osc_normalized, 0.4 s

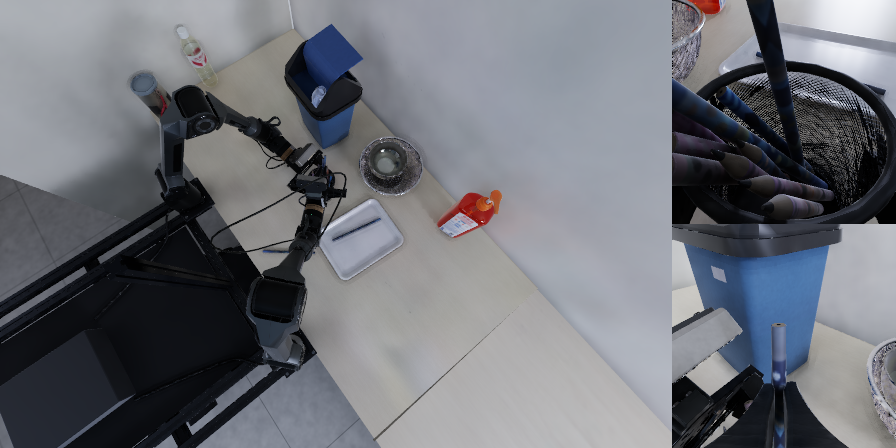R 383 51 165, 71 67 -21, 69 -72 0, 7. L 373 64 67, 23 -88 -41, -97 -26 0, 86. Camera 191 -265 911, 16 21 -97, 79 -61 0

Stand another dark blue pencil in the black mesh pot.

[-0.001, 0.001, -0.031, 0.000, 0.000, 0.000, 1.00, 0.000, 0.000, 0.000, 0.000, 0.000, 0.000, -0.39]
